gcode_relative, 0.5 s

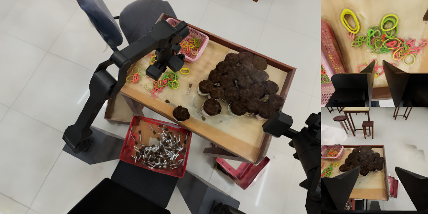R 349 -307 439, 76 -1 -65, 0 -100 1, 86. L 446 151 193, -2 0 -100, -99 15 2, 17. Camera 106 10 921, 22 9 -97, 44 -90 1

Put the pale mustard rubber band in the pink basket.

T2 G91 G1 X0.4 Y-2.4 Z-24.9 A0.1 B-0.1 C7.1 S17.8
